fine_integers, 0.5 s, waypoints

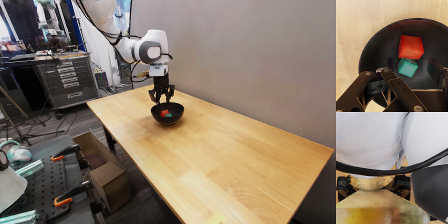R 639 153 84, 0 -2 -100, 100 7 0, 54. Camera 274 -526 440, 44 77 -46, 85 -52 -6
63907,15284,8431,21331,22851,-171,5429

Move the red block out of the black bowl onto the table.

64627,15746,2905,22478,21864,-30,6228
